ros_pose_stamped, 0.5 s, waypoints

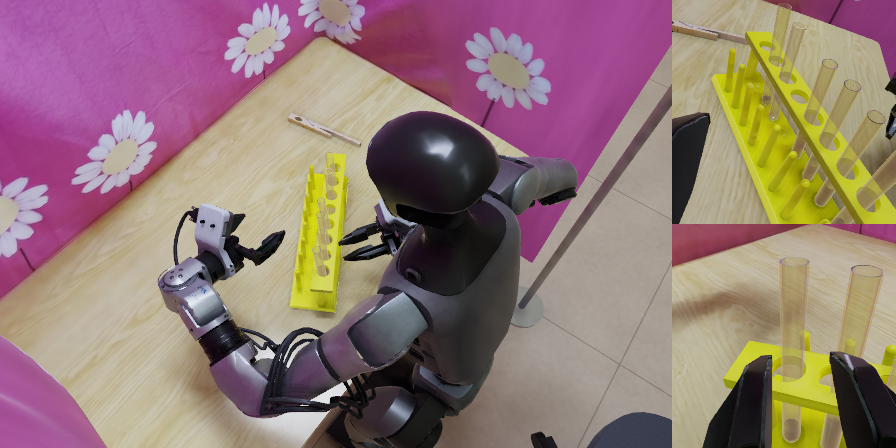R 163 -3 129, 56 81 -17, 81 -58 -8, 23. L 278 83 194, 2 -97 -26, -96 -9 28, 81. Camera -117 397 1027, 31 -41 -86, -78 -63 2
right_pose: {position: {x: 0.1635, y: -0.0030, z: 0.1287}, orientation: {x: -0.693, y: -0.328, z: -0.558, w: 0.319}}
right_gripper: {position: 0.0235}
left_pose: {position: {x: 0.2776, y: 0.0828, z: 0.1937}, orientation: {x: 0.640, y: -0.466, z: 0.370, w: 0.485}}
left_gripper: {position: 0.0807}

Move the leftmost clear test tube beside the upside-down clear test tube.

right_pose: {position: {x: 0.1931, y: 0.0446, z: 0.1209}, orientation: {x: -0.684, y: -0.281, z: -0.604, w: 0.296}}
right_gripper: {position: 0.0225}
left_pose: {position: {x: 0.2774, y: 0.0826, z: 0.1935}, orientation: {x: 0.640, y: -0.466, z: 0.370, w: 0.486}}
left_gripper: {position: 0.0818}
